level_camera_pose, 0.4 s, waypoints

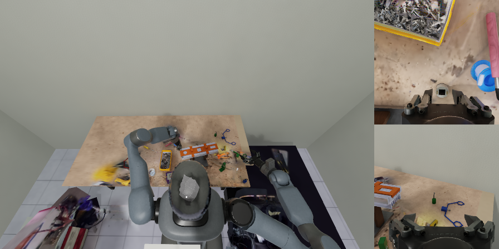R 397 1030 546, -38 43 82, 91 0 42, 93. L -84 1231 692, 25 97 6, -23 0 97, 39. Camera 1254, -2 78 62, 100 3 0
R599758386462543582591500542093 L479808423525597506477500597039

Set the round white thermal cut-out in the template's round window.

R599758386462543582591500542094 L480809423525597506477500597035
